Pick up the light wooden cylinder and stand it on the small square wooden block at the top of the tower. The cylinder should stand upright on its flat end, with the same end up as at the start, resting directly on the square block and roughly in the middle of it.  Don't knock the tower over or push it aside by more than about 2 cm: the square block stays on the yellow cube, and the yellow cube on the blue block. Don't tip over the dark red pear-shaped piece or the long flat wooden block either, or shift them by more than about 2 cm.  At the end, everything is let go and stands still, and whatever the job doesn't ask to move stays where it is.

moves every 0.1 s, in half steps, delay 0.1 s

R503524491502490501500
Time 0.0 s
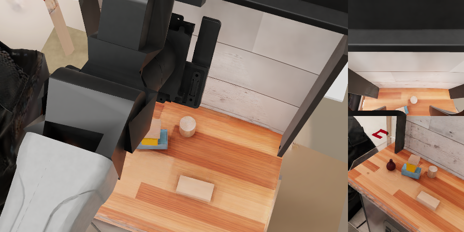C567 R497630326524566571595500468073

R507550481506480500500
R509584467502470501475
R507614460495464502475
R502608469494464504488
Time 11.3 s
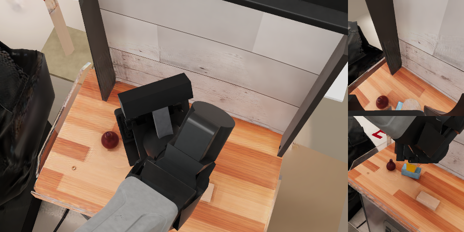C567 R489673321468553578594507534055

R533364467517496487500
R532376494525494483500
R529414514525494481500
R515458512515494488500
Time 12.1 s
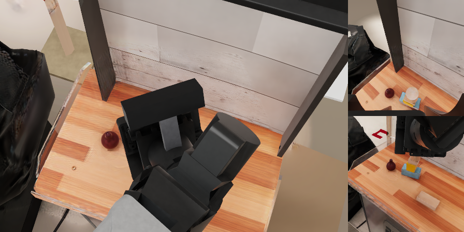C567 R492660314468551580594505535055

R508478507508498494500
R503486503
R502496501
hold
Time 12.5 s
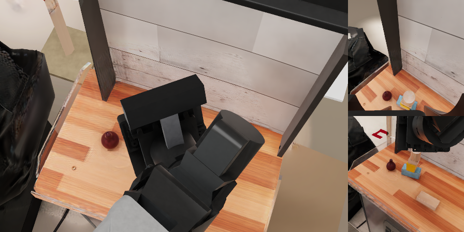C567 R493657315468549581593501536055

hold
hold
hold
hold
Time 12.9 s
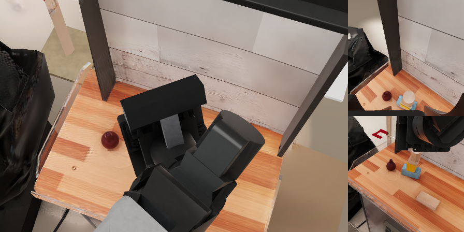C567 R493657315469549581593501536055

hold
hold
hold
hold
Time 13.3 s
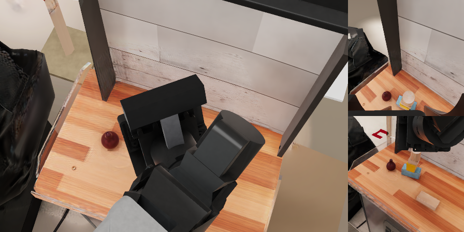C567 R493657315469549581593501536055

hold
hold
hold
hold
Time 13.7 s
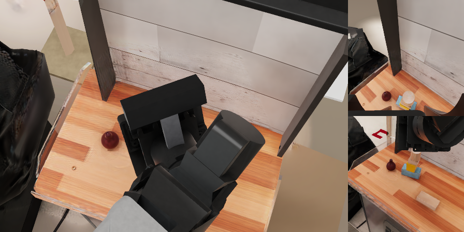C567 R493657315469549581593501536055

done
